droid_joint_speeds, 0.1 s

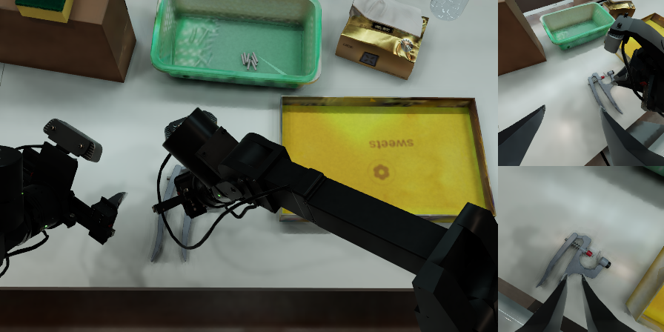R joints 51 116 87 -41 2 26, 294 60 65, 25 28 -93, 44 -88 -15, 19. L joints -11 57 37 -23 16 17, 284 199 130, 60 -41 -68, -56 -83 1, 80. Camera 3 3 850, 39 -2 -92, 0 -100 2

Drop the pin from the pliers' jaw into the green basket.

[-0.20, 1.02, 1.72, -1.38, 0.01, 0.66, 0.86, -0.02, 0.01, 0.06, -0.04, -0.04, -0.04, 0.00]
